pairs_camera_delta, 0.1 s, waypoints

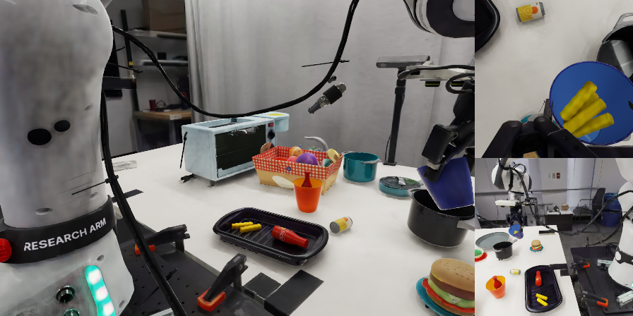R 375 31 514, -7 85 52, 95 -10 30, 74. Camera 360, -4 -96 -27

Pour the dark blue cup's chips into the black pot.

position x=+59 y=+8 z=-14 rotation rx=-9.6 ry=+3.0 rz=-2.6 grip=-40
